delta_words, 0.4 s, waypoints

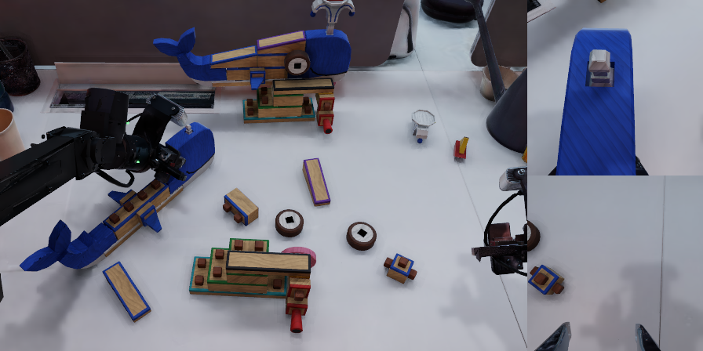R 341 539 332, -6 82 57, 100 0 10, 40. L -156 626 567, 46 69 56, 78 -1 -63, 31. Camera 707, 1 77 64, 100 -1 0

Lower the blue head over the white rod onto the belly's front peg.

R right 0 tipaway 0 close 1 L left 1 down 1 tipaway 0 open 12
